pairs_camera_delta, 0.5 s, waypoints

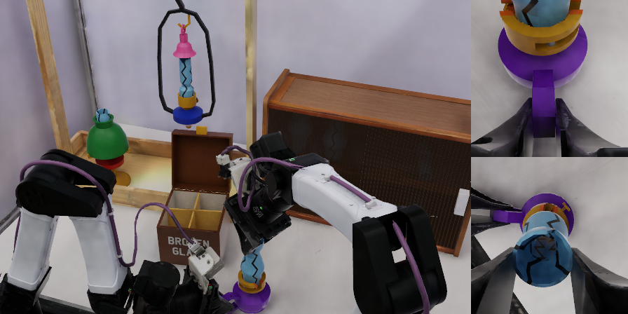R 34 162 1046, -39 44 81, 74 -36 56, 43. L -19 292 1092, 83 -6 56, 52 47 -72, 15. Camera 884, 0 -83 -55

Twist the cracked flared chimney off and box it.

R: position x=-3 y=+0 z=+0 rotation rx=+0.1 ry=-16.9 rz=-12.5 grip=-21 | L: grip=-14
